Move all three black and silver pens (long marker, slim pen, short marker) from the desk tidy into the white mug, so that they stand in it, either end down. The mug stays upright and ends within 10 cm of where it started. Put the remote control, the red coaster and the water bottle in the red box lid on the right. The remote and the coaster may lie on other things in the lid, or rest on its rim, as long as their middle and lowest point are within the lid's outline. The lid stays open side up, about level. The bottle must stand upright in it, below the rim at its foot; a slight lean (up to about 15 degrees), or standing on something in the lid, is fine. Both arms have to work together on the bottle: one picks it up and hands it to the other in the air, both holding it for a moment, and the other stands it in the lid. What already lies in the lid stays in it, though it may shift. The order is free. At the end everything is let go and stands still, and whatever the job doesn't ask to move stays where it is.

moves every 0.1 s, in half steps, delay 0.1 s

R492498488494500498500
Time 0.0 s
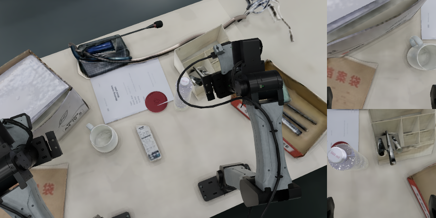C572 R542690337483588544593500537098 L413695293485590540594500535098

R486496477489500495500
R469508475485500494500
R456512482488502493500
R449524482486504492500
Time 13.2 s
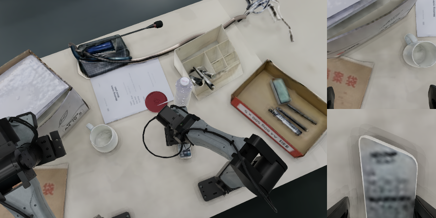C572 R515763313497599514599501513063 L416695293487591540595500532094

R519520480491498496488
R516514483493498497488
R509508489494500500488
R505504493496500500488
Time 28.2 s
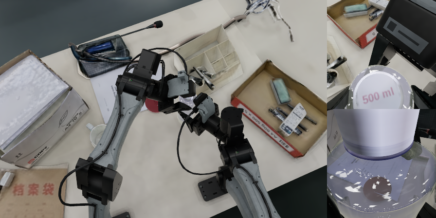C572 R520723328432535565570501572062 L522709330580560500501499400057

R500504504498502499486
R503504503498502499492
R503504503498502499492
R501502503498502499492
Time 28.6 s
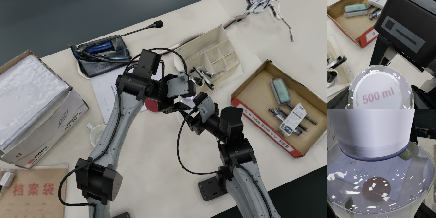C572 R520723329433535565570501572058 L522709330580560500501499400057

R501502503
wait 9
L503498499501500498525
L503498499501500498525
R500492500 L501500498498500499515
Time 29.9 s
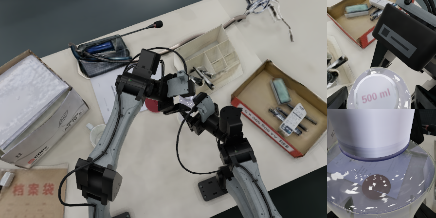C572 R520725329434538565571503570058 L522708330580560501501500400073

R495478496509494504490 L498514499
R495478496509494504490 L499522502494500504500
R495482496507494503490 L499522502494500504500
R493486495507494503490 L482508501
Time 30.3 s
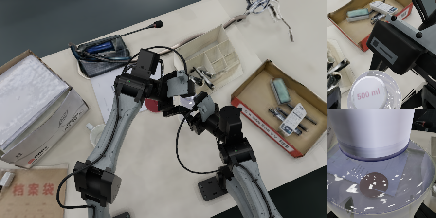C572 R521725329435538566572502569058 L522706329581559502501502400081

R494490498504494502490 L464492503
R496496498 L447472509
L434460514
L448474516
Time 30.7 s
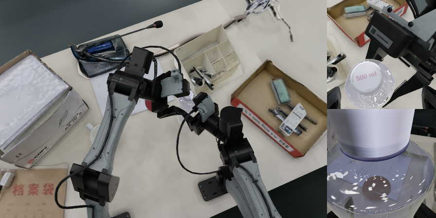C572 R520724329433536565570502571058 L516701327580560500502497400081

L447484509503494499500
L441492498497484501500
L451498493495486502500
R517490507502504501490 L445490480494476504500
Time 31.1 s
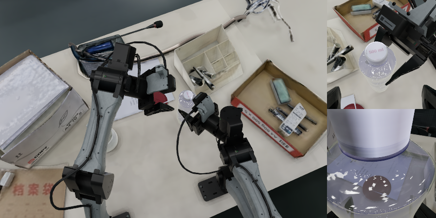C572 R520724329433536565570502572058 L507698329580560504507498400081

R530480510503506499490 L438488473491468505500
R543470515505510498490 L422492464484456508500
R547458517512510498490 L415496465481450510500
R551452518515510500490 L415504465481448510500
